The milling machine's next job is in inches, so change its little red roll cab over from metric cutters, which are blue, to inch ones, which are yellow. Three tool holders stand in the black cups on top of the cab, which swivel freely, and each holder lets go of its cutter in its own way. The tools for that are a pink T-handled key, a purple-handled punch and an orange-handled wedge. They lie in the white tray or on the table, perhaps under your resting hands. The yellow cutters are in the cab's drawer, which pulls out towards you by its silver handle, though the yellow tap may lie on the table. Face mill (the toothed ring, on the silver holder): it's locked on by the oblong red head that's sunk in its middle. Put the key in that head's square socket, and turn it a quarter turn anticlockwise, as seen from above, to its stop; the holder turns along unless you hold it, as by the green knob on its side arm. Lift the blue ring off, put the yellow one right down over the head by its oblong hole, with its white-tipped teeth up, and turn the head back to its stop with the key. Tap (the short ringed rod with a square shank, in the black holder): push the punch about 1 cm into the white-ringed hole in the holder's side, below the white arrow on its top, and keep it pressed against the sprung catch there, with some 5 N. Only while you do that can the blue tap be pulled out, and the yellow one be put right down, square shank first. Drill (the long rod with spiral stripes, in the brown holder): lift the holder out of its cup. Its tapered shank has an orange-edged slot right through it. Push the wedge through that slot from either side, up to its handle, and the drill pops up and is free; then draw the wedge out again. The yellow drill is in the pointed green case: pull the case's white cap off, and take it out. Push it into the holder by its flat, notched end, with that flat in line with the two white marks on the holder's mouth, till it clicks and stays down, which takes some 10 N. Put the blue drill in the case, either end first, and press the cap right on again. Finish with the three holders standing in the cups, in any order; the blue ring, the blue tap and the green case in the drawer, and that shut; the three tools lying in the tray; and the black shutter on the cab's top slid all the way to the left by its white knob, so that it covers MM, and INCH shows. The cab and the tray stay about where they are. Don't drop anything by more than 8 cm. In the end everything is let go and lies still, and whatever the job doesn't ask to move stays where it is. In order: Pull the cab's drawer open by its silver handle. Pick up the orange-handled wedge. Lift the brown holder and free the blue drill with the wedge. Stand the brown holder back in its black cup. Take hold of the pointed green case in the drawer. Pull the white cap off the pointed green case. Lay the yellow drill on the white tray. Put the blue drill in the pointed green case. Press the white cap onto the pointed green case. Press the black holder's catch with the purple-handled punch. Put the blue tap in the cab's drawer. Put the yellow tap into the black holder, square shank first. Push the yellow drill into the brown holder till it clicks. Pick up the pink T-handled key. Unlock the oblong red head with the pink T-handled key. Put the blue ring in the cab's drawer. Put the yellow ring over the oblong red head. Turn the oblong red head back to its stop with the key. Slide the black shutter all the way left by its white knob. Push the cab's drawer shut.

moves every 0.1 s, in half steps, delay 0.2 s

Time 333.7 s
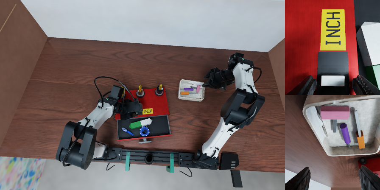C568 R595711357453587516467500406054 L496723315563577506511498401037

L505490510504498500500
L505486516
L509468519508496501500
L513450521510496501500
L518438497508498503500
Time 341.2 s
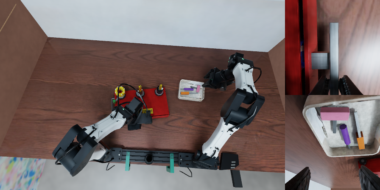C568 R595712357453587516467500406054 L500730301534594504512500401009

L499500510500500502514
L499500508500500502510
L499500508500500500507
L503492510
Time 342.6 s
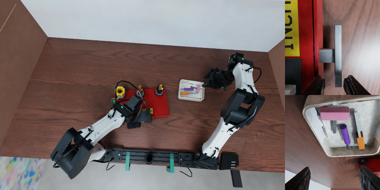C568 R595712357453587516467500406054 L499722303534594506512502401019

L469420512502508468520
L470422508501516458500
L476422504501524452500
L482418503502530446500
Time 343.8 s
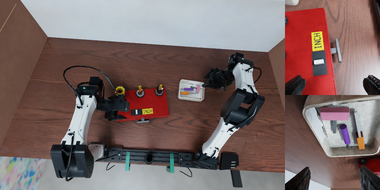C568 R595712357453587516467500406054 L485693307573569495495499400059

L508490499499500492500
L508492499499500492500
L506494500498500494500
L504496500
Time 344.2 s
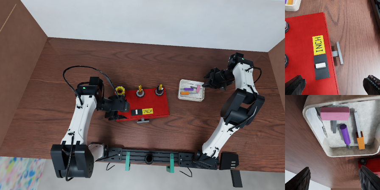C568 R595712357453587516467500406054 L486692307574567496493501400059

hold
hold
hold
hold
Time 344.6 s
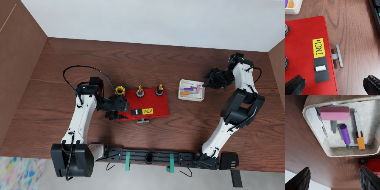C568 R595712357453587516467500406054 L487691307575565495493500400059

hold
hold
hold
hold
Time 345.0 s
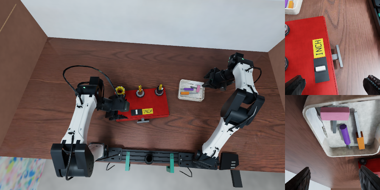C568 R595712357453587516467500406054 L487691307575565495493500400059

hold
hold
hold
hold
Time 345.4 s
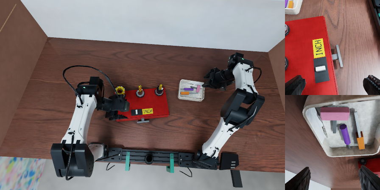C568 R595712357453587516467500406054 L487691307575565495493500400059

hold
hold
hold
hold
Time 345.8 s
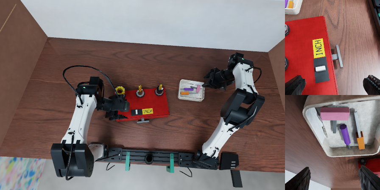C568 R595712357453587516467500406054 L487691307575565495493500400059

done
